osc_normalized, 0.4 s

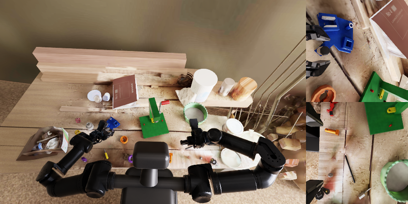R 279 -262 217, 17 1 -98, 8 -100 0, 107. L 421 333 43, 60 -37 -70, -53 -85 0, 46. Camera -110 -7 1276, 56 0 -83, 4 -100 2

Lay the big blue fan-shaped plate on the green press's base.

[0.000, 0.000, 0.000, 0.000, 0.000, 0.000, -1.00, 0.001, -0.001, -0.001, 0.000, 0.000, 0.000, 0.88]
